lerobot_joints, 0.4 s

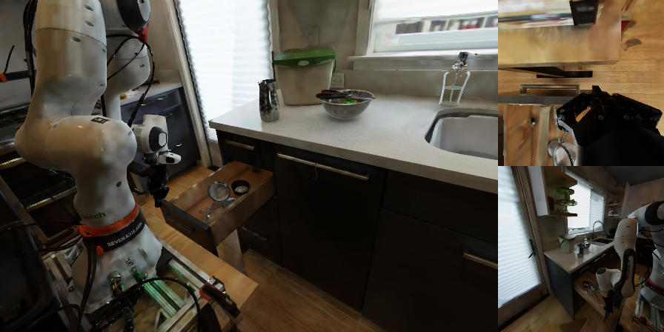R joints 22 26 21 -151 2 159 40, 202 263 -199, -33 -6 -94, 0 100 -6, 0. Camera -100 -567 370, 62 61 -50, 64 -76 -13
{"j1.pos": 21.5, "j2.pos": 26.2, "j3.pos": 21.3, "j4.pos": -150.7, "j5.pos": 1.6, "j6.pos": 159.0, "j7.pos": 40.5, "grip.pos": 0}

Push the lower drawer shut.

{"j1.pos": 27.1, "j2.pos": 29.4, "j3.pos": 11.6, "j4.pos": -145.9, "j5.pos": -4.9, "j6.pos": 165.6, "j7.pos": 42.7, "grip.pos": 0}
